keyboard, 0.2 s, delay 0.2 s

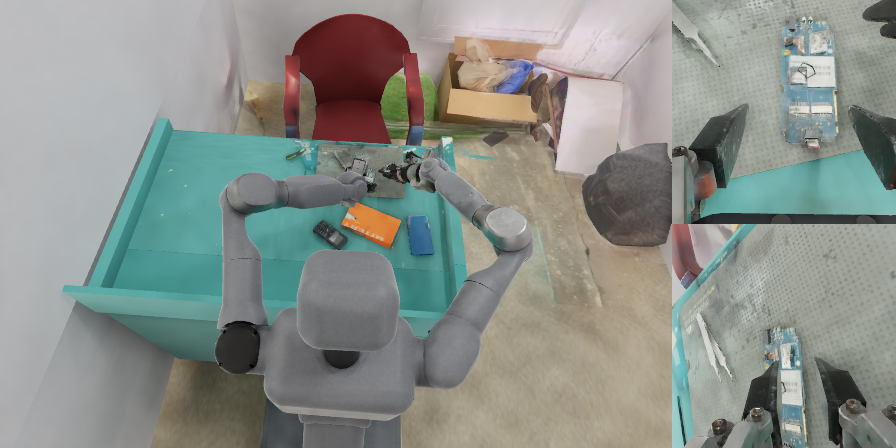R 203 1168 921, -45 70 55, 75 63 -20, 25. L 122 1168 872, 19 75 63, 96 0 -29, 67. Camera 1212, 2 86 51, 100 -2 0

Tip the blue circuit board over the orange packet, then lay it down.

R> a3 w3 j1 x1 L> d3 f2 w1 x1
